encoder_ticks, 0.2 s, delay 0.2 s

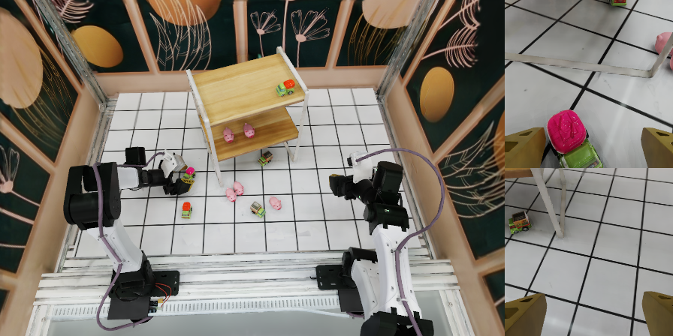R joints -11 39 32 -29 -22 -16, 257 -296 176, 80 21 -57, 25 -97 0, 65. L joints 6 106 44 -1 56 54, 349 198 41, 34 -80 -49, -90 -42 6, 64. Camera -178 -9 967, 51 -2 -86, -3 -100 0
1927,2495,2408,1713,1796,1866,65,2113,3252,2548,2037,2685,2660,64

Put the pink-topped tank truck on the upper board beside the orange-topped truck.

1927,2495,2408,1713,1796,1866,65,2052,3109,2383,2360,2480,2313,65
